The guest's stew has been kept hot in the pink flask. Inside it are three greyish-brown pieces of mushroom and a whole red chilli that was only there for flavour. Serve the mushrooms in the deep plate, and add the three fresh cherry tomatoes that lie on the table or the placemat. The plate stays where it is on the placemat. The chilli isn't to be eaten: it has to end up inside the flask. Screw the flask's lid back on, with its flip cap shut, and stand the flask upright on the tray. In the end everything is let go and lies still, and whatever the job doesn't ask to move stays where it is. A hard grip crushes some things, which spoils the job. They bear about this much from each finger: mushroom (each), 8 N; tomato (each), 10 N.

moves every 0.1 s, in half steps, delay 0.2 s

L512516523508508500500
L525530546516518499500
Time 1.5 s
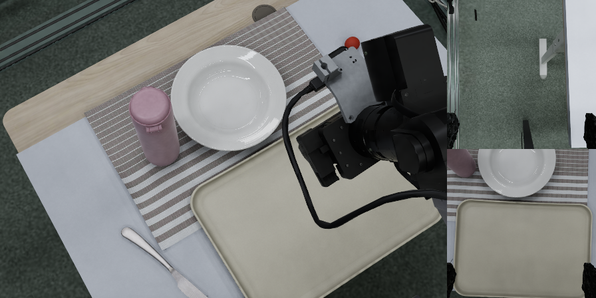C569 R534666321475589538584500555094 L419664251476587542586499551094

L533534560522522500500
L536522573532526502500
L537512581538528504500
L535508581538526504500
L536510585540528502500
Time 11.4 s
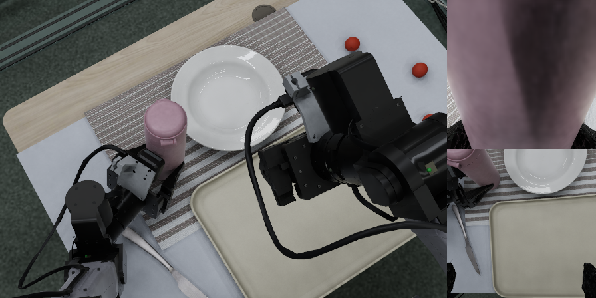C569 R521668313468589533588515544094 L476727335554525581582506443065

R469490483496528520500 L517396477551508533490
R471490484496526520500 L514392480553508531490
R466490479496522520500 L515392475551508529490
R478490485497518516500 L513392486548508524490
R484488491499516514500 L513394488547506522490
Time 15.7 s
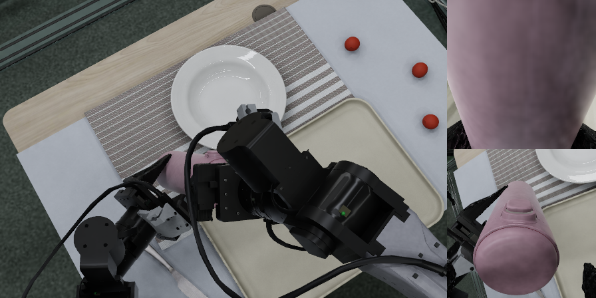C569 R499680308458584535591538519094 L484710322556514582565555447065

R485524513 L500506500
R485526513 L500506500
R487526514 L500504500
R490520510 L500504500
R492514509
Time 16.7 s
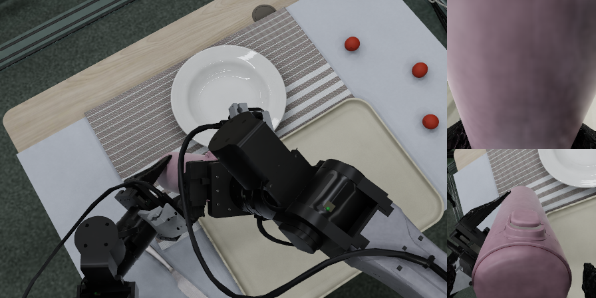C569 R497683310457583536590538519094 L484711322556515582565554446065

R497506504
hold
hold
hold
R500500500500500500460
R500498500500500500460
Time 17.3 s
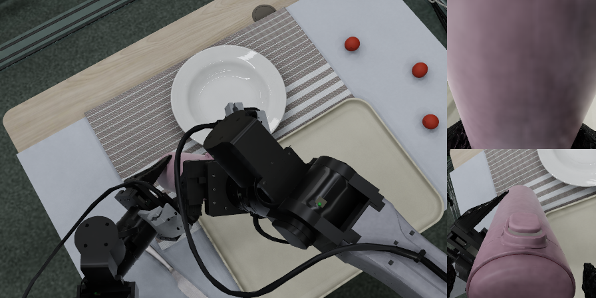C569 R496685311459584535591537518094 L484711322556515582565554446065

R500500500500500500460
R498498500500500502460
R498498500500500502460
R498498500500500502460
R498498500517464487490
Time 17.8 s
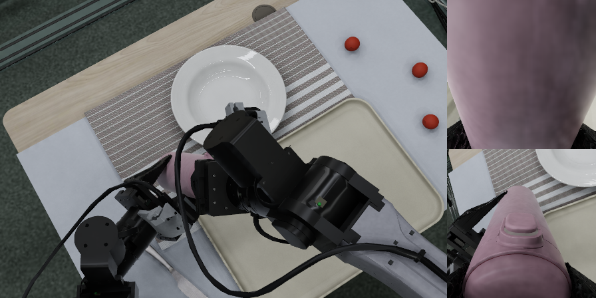C569 R497685311459584535591537518065 L484711322556515582565554446065

R498498500535430470490
R498498498551400457490
R500498498559382451490
R500498498564374446490
R500498498566370446490
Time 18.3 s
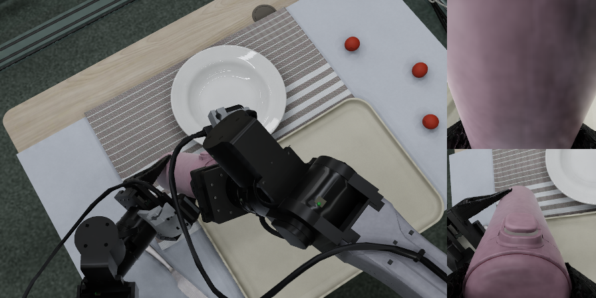C569 R496685311459584536586522546065 L484711322555515582565554447065

R500498498566370444490
R500498498566370444490
R500498498566370444490
R500498498566370444490
R500498498566370444490
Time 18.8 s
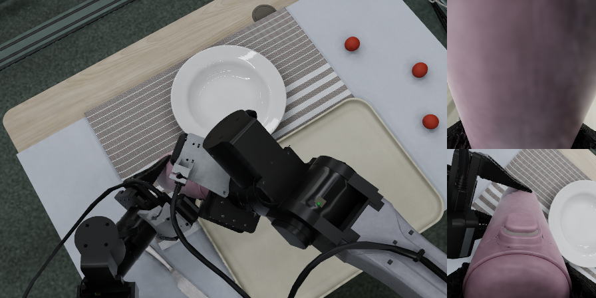C569 R496685311459584536529475592065 L484711322555515582565554447065

R500498498566370444490
R503492495549404459490
R507486493532438474490 L504490499
R510478490517464487490 L504486499506504501490
R513470486509480494490 L504486499506504499490
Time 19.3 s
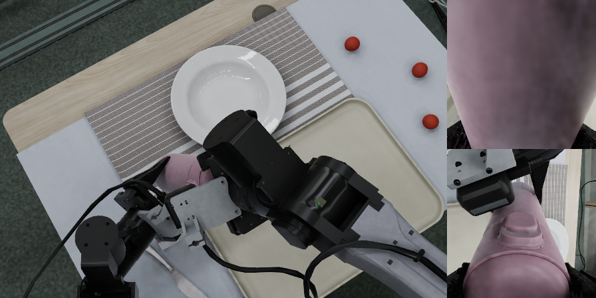C569 R496685311460584536457448574065 L483713322554517582566553446065

R520456482507488497490 L504486499
R523446478504492499490 L502486500
R525442477506494501490 L500488502
R525440478506494501490 L497494504
R524444480505494503490 L495498503
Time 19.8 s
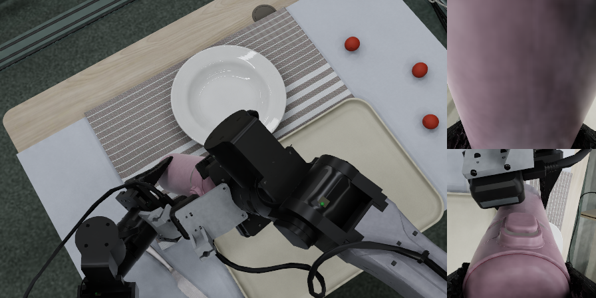C569 R497684310461585535448448568065 L484712322556515581564554446065

R524446482505494503490 L495498503
R524452482506496501490 L495500503
R524454480504496501490 L495500503
R524454482504496503490 L493500503
R524456482504496503490 L495500503
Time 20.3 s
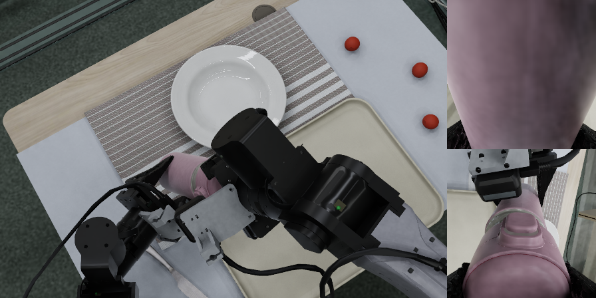C569 R499678308460585535447448567065 L485711322557514581564555446065

R522462484504496503490 L495500503
R518466483505496503490 L495500503
R517468485505496503490 L495502503
R517470487505496503490 L495500503
R517472489 L495500503
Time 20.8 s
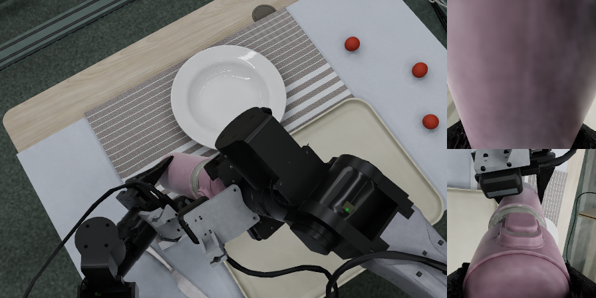C569 R500676307461585535447448567065 L485711322557514581564554446065

R515472489
R512474490
R507482493
R504494499
hold
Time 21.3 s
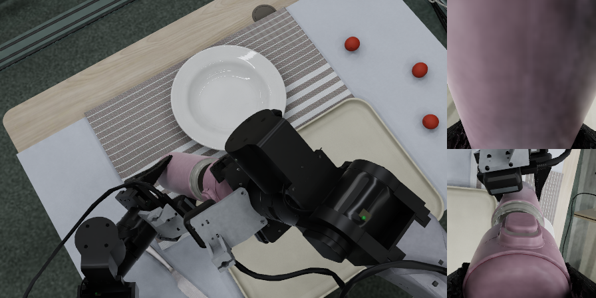C569 R502673306459584536447446565065 L484711322556514582565554446065

hold
R496502501
R496502501
R496502501
hold
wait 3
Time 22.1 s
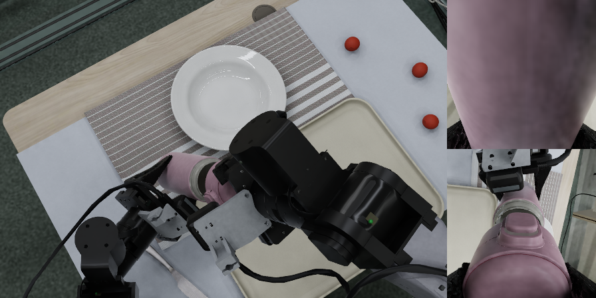C569 R502672305459584536446445564065 L484711322556514582565554446065

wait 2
R525502515498502500490
R553504529496506499490
R569504534495506497490
R577518524491506496490
R573528511485506495490
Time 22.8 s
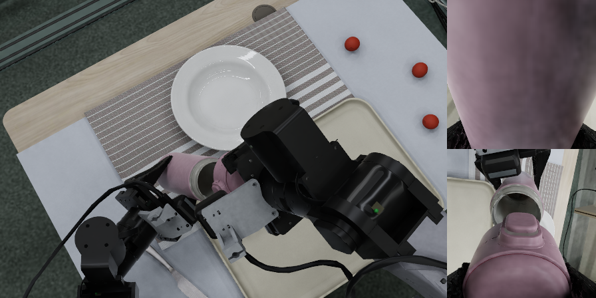C569 R507673310461584538449446567065 L484711322556515582565554446065

R565532503485504495490
R562550498479510492490 L490504508498490508490
R562566494475514491490 L480508516497478514490
R558570493473516491490 L474508519496474518490
R560574496471518490490 L473506521498470522490
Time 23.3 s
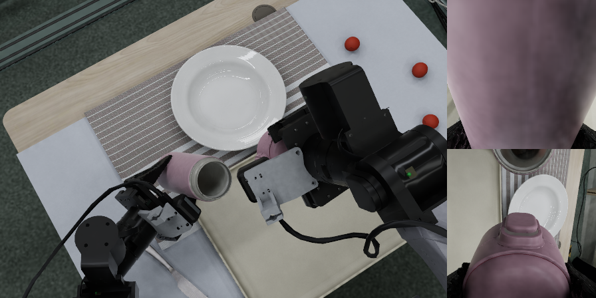C569 R520676318467587538455451575065 L484712323554516583565554447065

R557576499469520490490 L471498523499468524490
R553580499467520489490 L471494523501468525490
R556584497466522489490 L469492522501468525490
R560584498467524489490 L467492522501466525490
R558578495469524490490 L469490520501468525490
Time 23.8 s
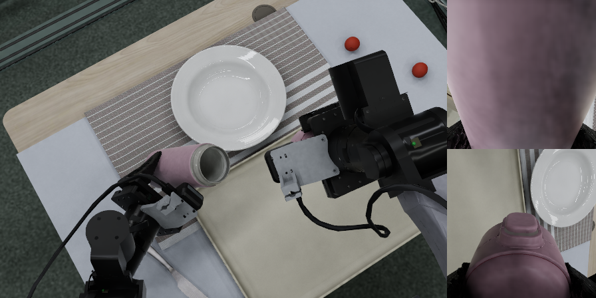C569 R532686322478592531466462586065 L479716326536525590567559456065

R562580498470524488490 L471488521503466525490
R563580501470526488490 L471484521503466527490
R561576502472526488490 L472484519503468525490
R563578503472528486490 L472484519503466525490
R564578505472530486490 L472488519501462525490
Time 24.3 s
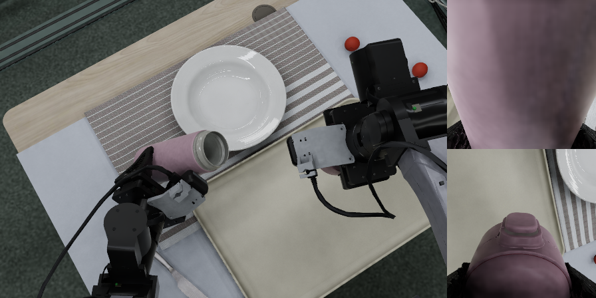C569 R543697326487597520478478595065 L475718330516532594566568466065

R561574500472530488490 L474490515501466525490
R560582498472530488490 L474496515499462526490
R556586495474528489490 L473506515496458528490
R543574488478522489490 L475512511495464524490
R536580485479518492490 L477522512493462525490
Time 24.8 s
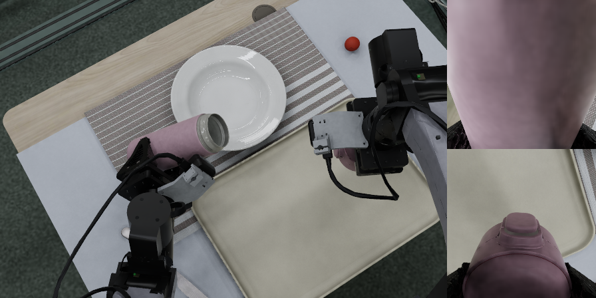C569 R554709331496599510493490599065 L473714334493531595561576479065

R528580481483516493490 L474534509489460526490
R523570478485514495490 L476536507489464524490
R517568477487510495490 L481534504489464524490
R513562478489508496490 L481530504489464524490
R509560473488506498490 L483530505491464525490
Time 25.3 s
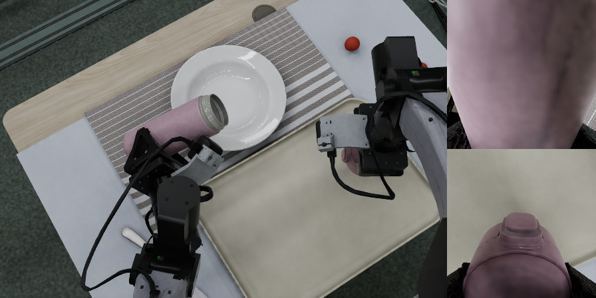C569 R559720333500600504501496600065 L471713337471530591554583490065

R510558471486506497490 L487530503491464525490
R508552471488506498490 L488532500489464524490
R508546471488506498490 L488532500487466524490
R508542469488506498490 L487532495487470522490
R509540467486506497490 L489532496487470522490
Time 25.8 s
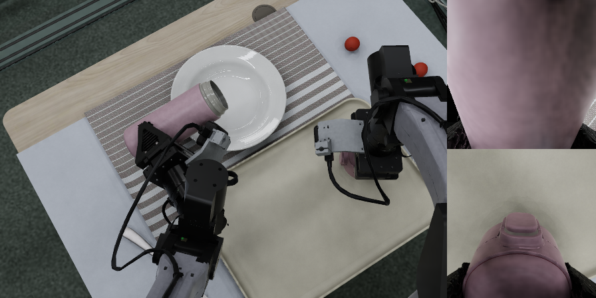C569 R559727334500600505501495600065 L471713340453527584546589497065

R509542467486506497490 L491536496487466524490
R507544465484506497490 L494538499487464524490
R508540463484506499490 L495538493487470522490
R508532463484506499490 L491540486486478518490
R508526463486506497490 L486538481487484514490
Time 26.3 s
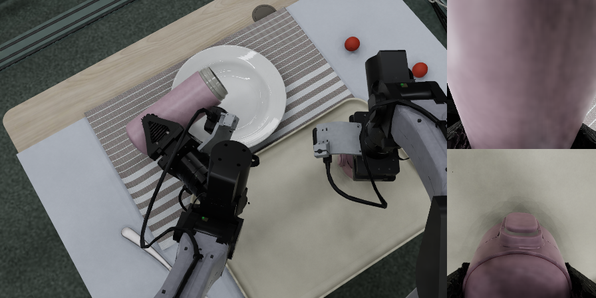C569 R559731334500600506501494600065 L472712343438523575537593503065

R508526461486506497490 L487536485490488510490
R508526461484506499490 L490534488490492508490
R508524461484506499490 L492534490490492508490
R507518467486504497490 L494532491491494506490
R506512473490504498490 L497522493493496505490
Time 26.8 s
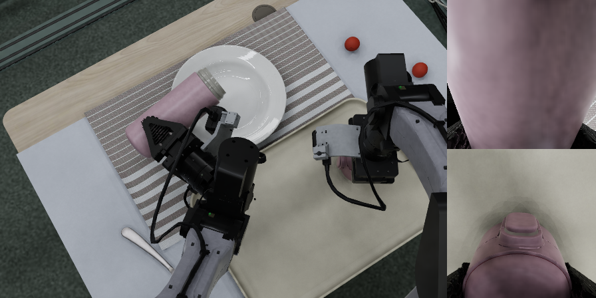C569 R559733334500600505502495600065 L471714342433522571534594503065

R504506480492502498490 L499508496
R503502486494500499490
R502500492 L502496500
R501500494 L504496501
R501500496 L502496500
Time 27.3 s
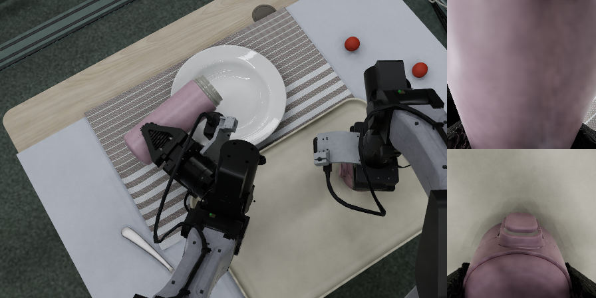C569 R560734330501600501504499600065 L470717341430523568531595500065

L502496500
hold
hold
hold
hold
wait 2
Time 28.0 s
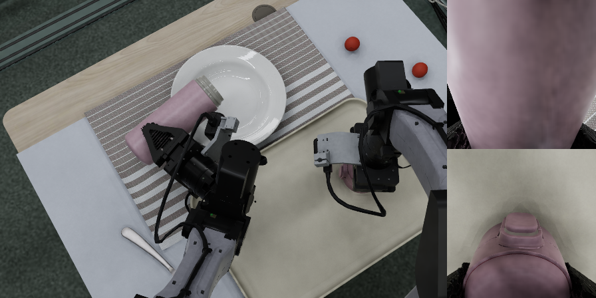C569 R560734330501600500504500600065 L471717341430523568531595500065

hold
hold
hold
hold
hold
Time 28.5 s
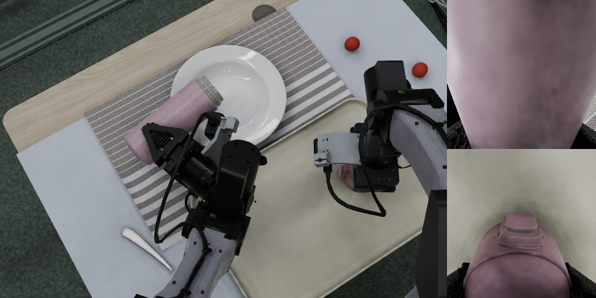C569 R560734330501600500504500600065 L471717341430523568531595500065

R498500500500500500530 L502492502490502510490
R500500500500500500530 L505488503478502520490
R500500500500500500525 L507482506468502528490
R499500504 L511482506463500533490
R499474506 L511492504456500538490
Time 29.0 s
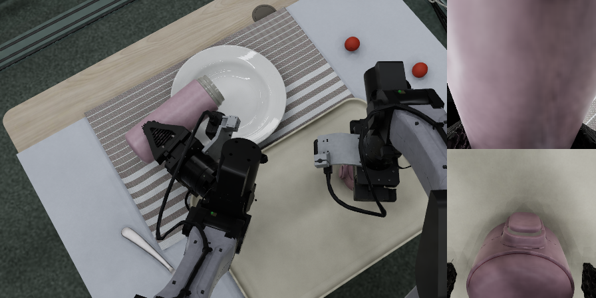C569 R560734329501600499504501600094 L471716342430523568527596495065

R499448506 L510502502451498539490
R498420508502502500500 L506516499449498541490
R497396516506504501500 L503524496447496540490
R493394517505512503500 L501524494447496538490
R491400513505520503500 L501518494450494537490
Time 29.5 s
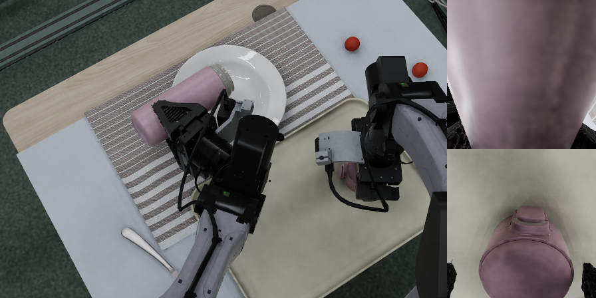C569 R560730329502600496504504600094 L474708345427522565509597478065

R485422513501532504500 L502512492452494535490
R480442516499542506500 L500510490454494536490
R473460521496550509500 L497512485454494536490
R466478526494556511500 L495512483454494536490
R464488527491560513500 L493510482454492536490
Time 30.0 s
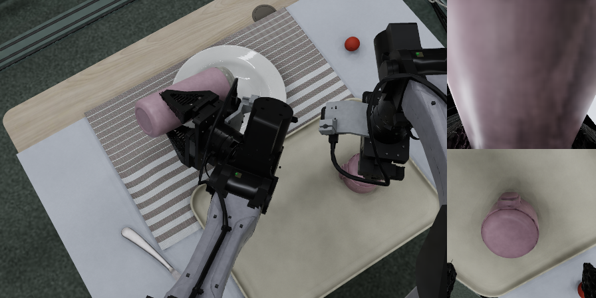C569 R560716333501600497518503598094 L476704346422522559494591459065

R461488531493560513500 L493506482456492536490
R458484534495560513500 L495504483456492538490
R456482534497560514500 L498504481455492540490
R454484536497560514500 L501502484455492542490
R452484535495560515500 L503502486452492543490
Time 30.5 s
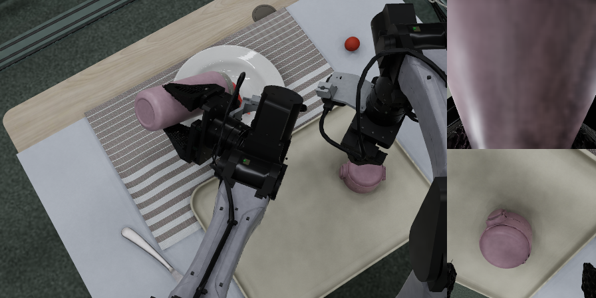C569 R557715339496600492551509586094 L476699346418519554482580443065

R452484537495560515500 L504500489452492545490
R452484537495560515500 L506500489452492547490
R450484535495560513500 L506502489450492547490
R450484535495560513500 L508502491450492547490
R450484537495560515500 L504510493459492539490
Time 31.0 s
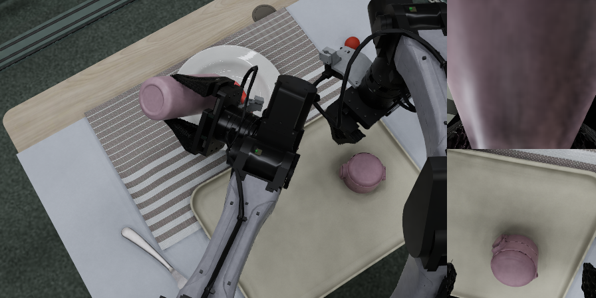C569 R553714345489599491577515562094 L479694347414512550469565431065

R450484537495560515500 L500518490468494528490
R449484539495560515500 L498522491480494520490
R449484539495560515500 L497526493485494515490
R449484541495558515500 L497528493487496514490
R449484541495558515500 L497524493490496510490
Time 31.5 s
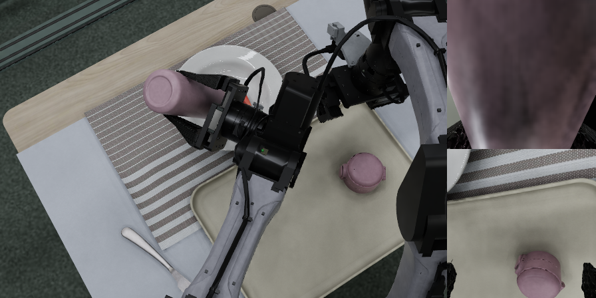C569 R549713350481598492593520530094 L480691347412507547462550422065

R451484541495558513500 L497520493490496508490
R449484539495560513500 L497500495
R451484541497560514500 L499496496
R450484545497560516500
R451484551499560516500
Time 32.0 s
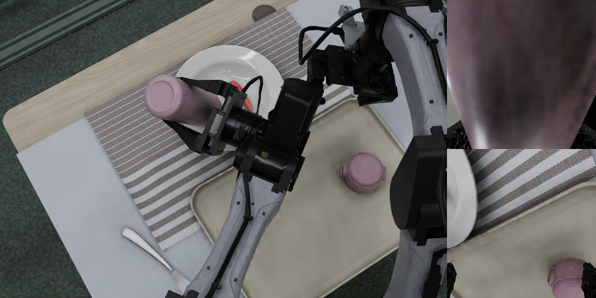C569 R545713356476597495597524494094 L479695346411505545461544419065

R450484555501558515500
R448484557501558515500
R447484559503558515500 L500510500
R449482561505560515500 L502514500
R451482561505560515500 L502514502
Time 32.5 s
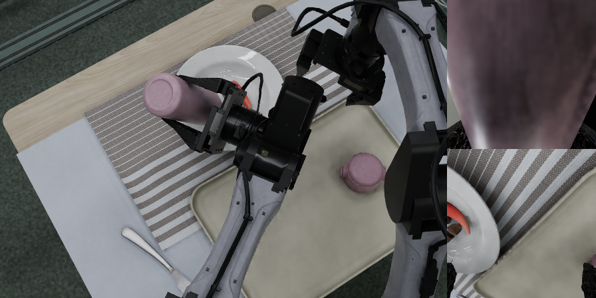C569 R541712360471596498587525459094 L479693345411505545462545419065

R450482565505560515500 L502508502
R448482567505558513500
R450482563505556513500 L500496500
R454482558505550513500 L500496500
R459482553508542512500
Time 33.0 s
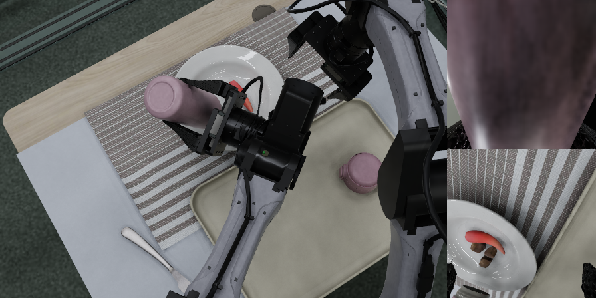C569 R536712366469595505566525429094 L480695345411505545462543418065

R466482546510530510500 L500496500
R467484544510526510500
R466482546511526508500
R464482548511526508500
R462482547511528508500
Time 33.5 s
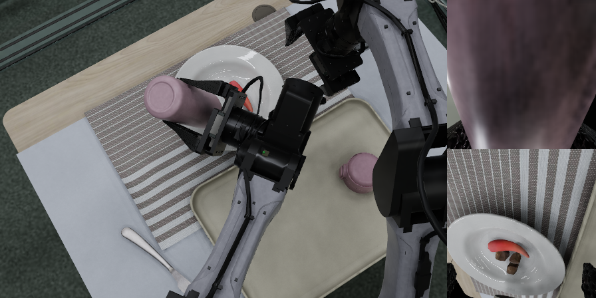C569 R534711369468594508547524415094 L480695345411505545462543418065

R467484542511520506500
R474486538513512505500
R479486534513506505500
R479486532513504505500
R480486531514502503500
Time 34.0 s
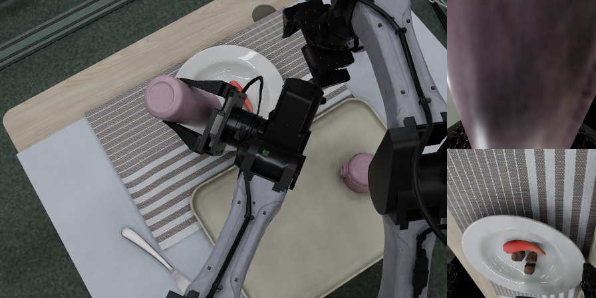C569 R531711371468594511536523410094 L480695345411505545462543418065

R480486531514502503500
R482488527514500503500
R486492520510500502500
R494496511
R499498506
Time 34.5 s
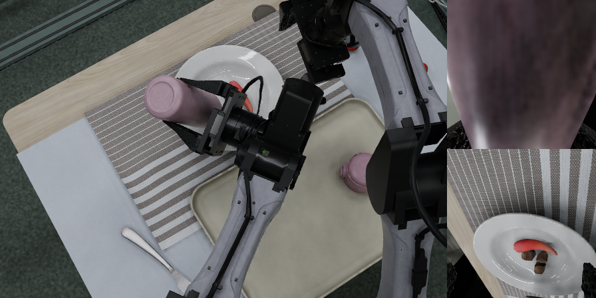C569 R529709374467593515535527410094 L480695345411505545462543418065

hold
hold
hold
hold
R500500498500498500460 L498468498507502497490
R500500498500498500460 L495438493511502494490
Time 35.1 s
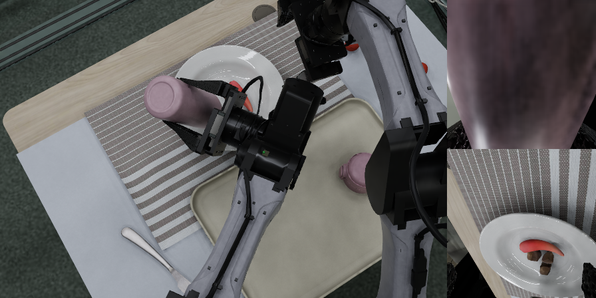C569 R528709375466593517534529411094 L480695345411505545462543418065

R500500498500498500471 L495438493511502494490
R497502495503484495490 L493416486516500493490
R491504492506470491495 L490402480518500491490
R488506487509456487500 L491412482521504486490
R485510483509448484500 L495424485522508480490
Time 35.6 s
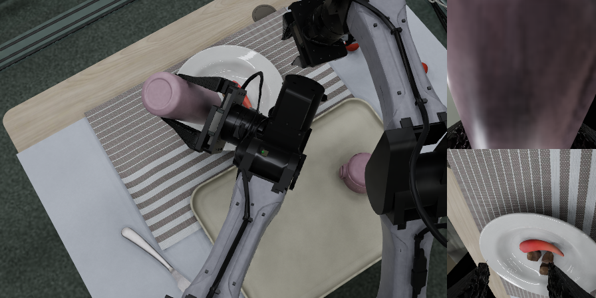C569 R528709376466593518536530412045 L479689345411505545462546420065

R486512479510444482500 L483458472528510473490
R489512475510442482500 L473490460531510468490
R491512476510442482500 L466510454538510463490
R493512476508442481500 L465506460550508455490
R493512474508442481500 L464502466557506450490
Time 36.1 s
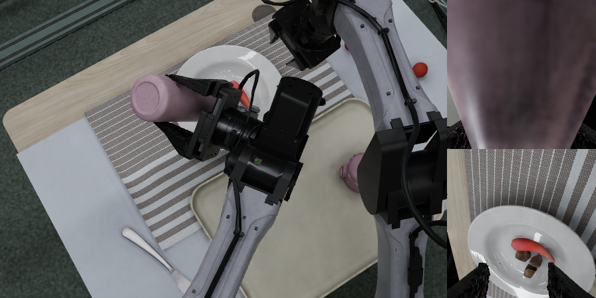C569 R524710375469593517562534429045 L477682338413509549465557426065

R493514474508442481500 L461500470561504449490
R493512474508442479500 L457502471561504449490
R493514474508442479500 L458506473561504449490
R493514472508442479500 L466508479559504449490
R493514472506442479500 L471506482562504447490
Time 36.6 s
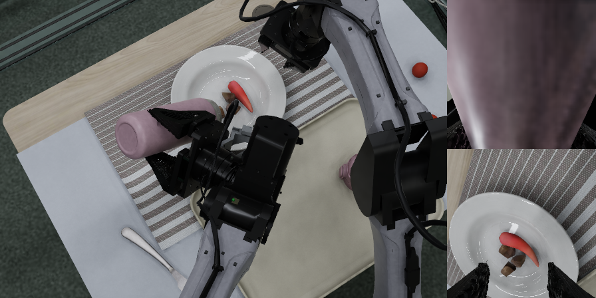C569 R521710374472595516584532456045 L471688329418518555478578442065

R495516473506442479500 L479510483562504447490
R496518471506442479500 L483514482562504447490
R496518471506442479500 L491518486562504447490
R498520469506442479500 L495518487562502447490
R498516471506442479500 L498518489562502447490
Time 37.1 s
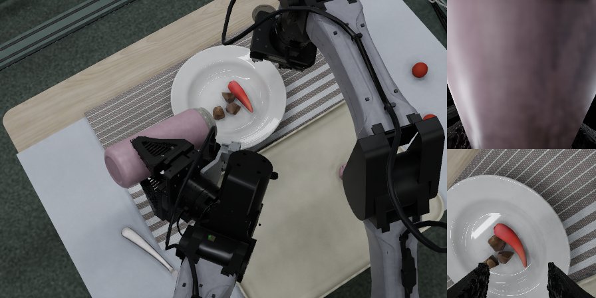C569 R518711372477596515596525488045 L468696322424523561498593462065

R497512473508442481500 L502516492562502445490
R495504476512442482500 L507514493562502445490
R495504476512442482500 L513512497562504445490
R494498480516442483500 L518510500564504446490
R491488484518442483500 L522508500564504446490
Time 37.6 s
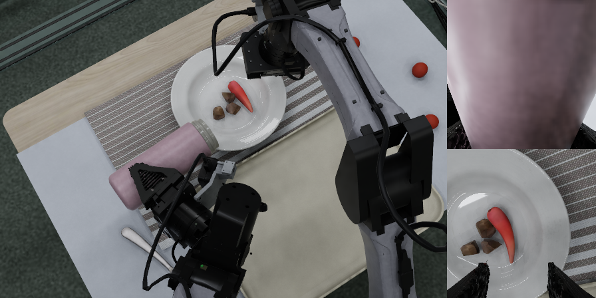C569 R516716368483598512597514521045 L468707318431527567522596484065

R493484484519442486500 L526508503564504444490
R493474486521442486500 L534512505562506445490
R493472486521442486500 L540520506560508447490
R492470488521442486500 L539528508555508448490
R496468491518456491500 L529528508543506460490
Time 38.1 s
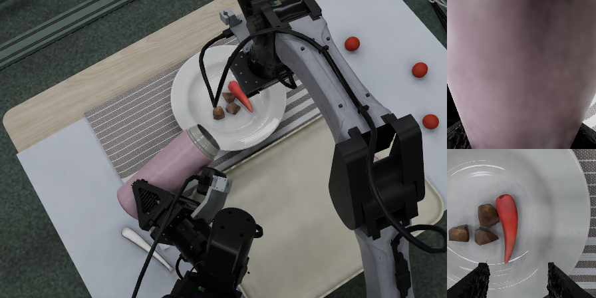C569 R513720366489599512585503553045 L471711316437524574546588511065

R498470489516460491500 L527526508538506463490
R500472490516462493500 L527520508538506465490
R498472489516462493500 L529522506536508464490
R498470489513470495500 L524522503528508473490
R500468492513480498500 L520520502525508477490
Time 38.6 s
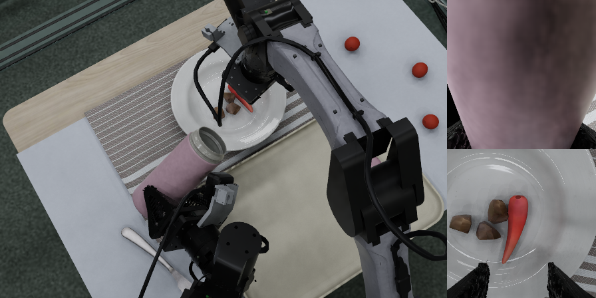C569 R511720365491598515569495572045 L475715317442520579563573528065

R504468493510488500500 L518516502525506477490
R506468493508492500500 L520518502525508477490
R506466493508494502500 L522520500523508476490
R504468493508496502500 L520522500523508476490
R504470493506496501500 L516518499518508479490
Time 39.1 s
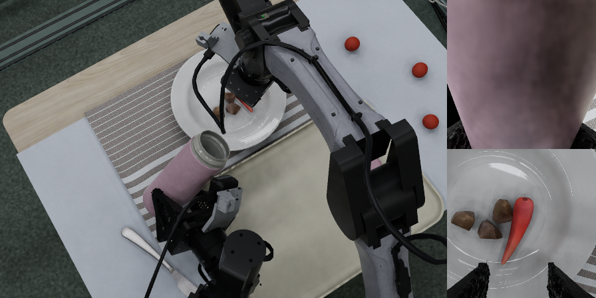C569 R510720365492598517562492578045 L478717317444517581570562535065

R503480496 L510514500515508485490
R500494498 L508512500513506488490
R500506498 L506512499510506492490
R500506498 L507514497507506493490
R500506498 L507512497507508493490
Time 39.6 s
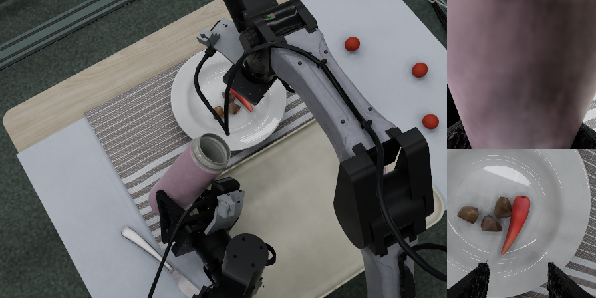C569 R511715364491597521560489579045 L480718318446516582574555538065

R500506498 L506510499506506493490
R500506498 L506502501507506495490
R500506498 L505494503507504495490
R500506498 L502492502505502497490
R500506498 L500494500
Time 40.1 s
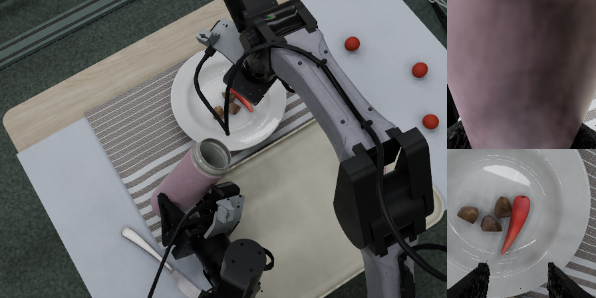C569 R511715364491597521560489579045 L481720317448516584576553537065

R500506498
R500506498
R500506498
R482514519497516504489
R464522538494530507489
R452532554494540509494
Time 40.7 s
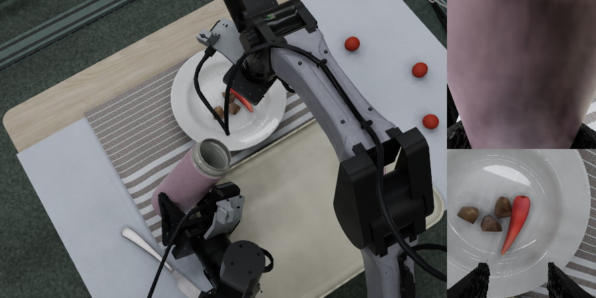C569 R510716364491597521561489579042 L481720317449515585577552538065

R452544554492542509500
R473556533491534504500
R485562522493524503500
R495560513496516501500
R495558515498512502500
